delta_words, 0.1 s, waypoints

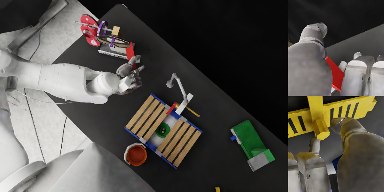R 320 963 -243, -27 94 22, -61 1 -79, 30, tips -44 -79 196, -39 -116 195, -19 -80 96, 0 -82 92, 20 -87 81. L -11 829 315, 77 0 64, 19 95 -23, 64, tips -51 65 200, -50 139 200, -17 78 100, 1 80 93, 21 83 84. Camera 998, 0 98 21, 100 0 0

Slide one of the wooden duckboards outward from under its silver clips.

R right 1 up 6 near 2 ccw 1 open 4t500500500i500500500l500500500 L right 0 tipright 1 open 2t500501500i500499500r500500500
